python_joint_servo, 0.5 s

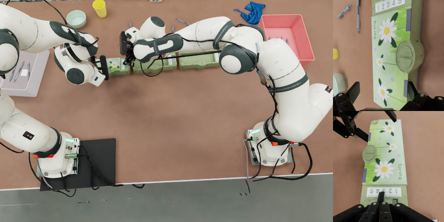R joints 42 58 17 -76 22 156 -63, 447 195 60, -3 56 -83, 100 5 0, 0. L joints -32 10 7 -150 133 158 -68, 435 355 67, 63 3 -77, -77 -4 -63, 88. Camera -247 -3 1105, 35 -2 -94, -5 -100 0
right.servo_j([0.734, 1.009, 0.298, -1.334, 0.383, 2.725, -1.095])
right.gripper.move(0.000)
left.servo_j([-0.560, 0.170, 0.122, -2.610, 2.314, 2.754, -1.188])
left.gripper.move(0.088)

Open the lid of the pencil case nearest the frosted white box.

right.servo_j([0.742, 1.036, 0.280, -1.329, 0.376, 2.712, -1.084])
left.servo_j([-0.560, 0.114, 0.153, -2.608, 2.244, 2.793, -1.072])
left.gripper.move(0.089)
